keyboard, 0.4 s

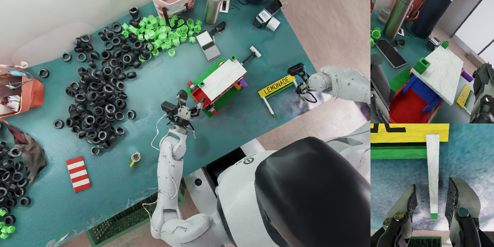R 598 1252 230, 1 100 0, 88 0 47, 34. L 36 1021 169, 37 -11 92, 75 -56 -37, 99. Camera 1265, 0 100 4, 100 0 0

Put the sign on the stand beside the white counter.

R> r1 s1 x14
